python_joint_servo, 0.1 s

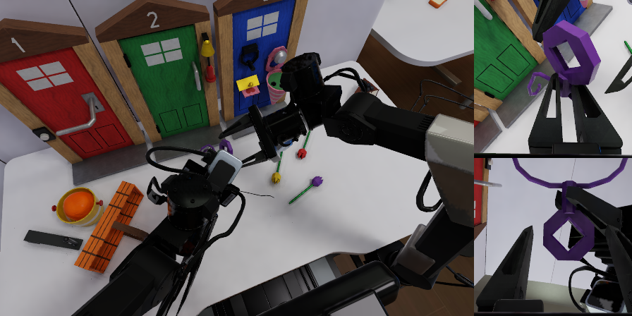R joints 28 108 -85 11 53 141, 313 -3 242, 7 92 -38, -98 -1 -19, 60. L joints -51 96 -59 -17 15 19, 317 16 216, 77 -54 -35, -64 -66 -39, 12. Camera 66 70 677, 46 -16 -88, -34 -94 0
right.servo_j([0.492, 1.878, -1.484, 0.200, 0.924, 2.454])
right.gripper.move(0.060)
left.servo_j([-0.886, 1.680, -1.029, -0.293, 0.254, 0.330])
left.gripper.move(0.012)

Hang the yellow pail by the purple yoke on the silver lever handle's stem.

right.servo_j([0.469, 1.861, -1.489, 0.239, 0.944, 2.430])
right.gripper.move(0.061)
left.gripper.move(0.000)
